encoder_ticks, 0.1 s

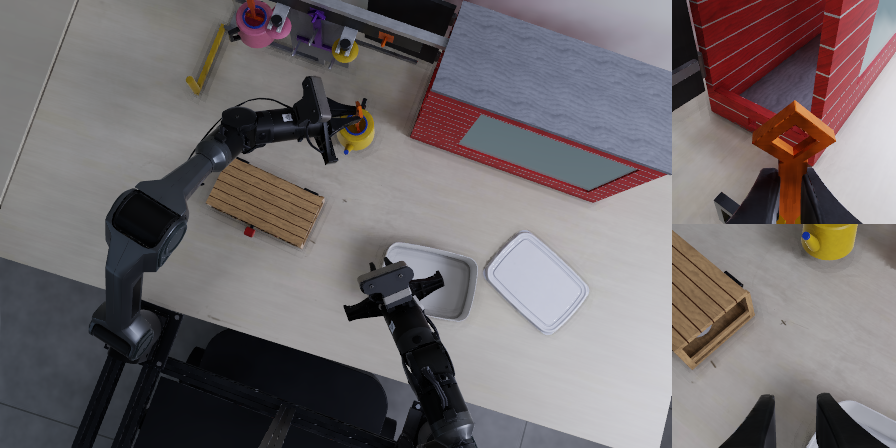R joints 40 70 -41 0 22 0, 255 -86 198, 54 45 -71, 64 -77 0, 20. L joints -12 126 -80 77 -43 -55, 508 52 136, 52 -77 -37, -82 -57 2, 11. Camera 180 -35 1232, 12 4 -99, 34 -94 0
2507,2842,1578,2053,2293,2049,20,1912,3479,1133,2923,1564,1426,11

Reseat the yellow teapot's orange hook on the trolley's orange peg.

2507,2842,1578,2053,2293,2049,20,1860,3394,1142,2914,1725,1355,0
